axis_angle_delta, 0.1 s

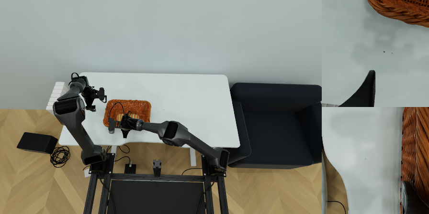R 221 210 72, 25 17 -95, 97 -1 25, 13. L 337 407 156, -2 0 -100, -98 -20 2, 87. Camera -152 -4 1084, 46 0 -89, 2 -100 2

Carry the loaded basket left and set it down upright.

right position: -0.4 0.2 -0.8; rotation: 0.64 0.11 0.76 0.8; gripper: 0.0
left position: 0.0 0.0 0.0; gripper: 8.7
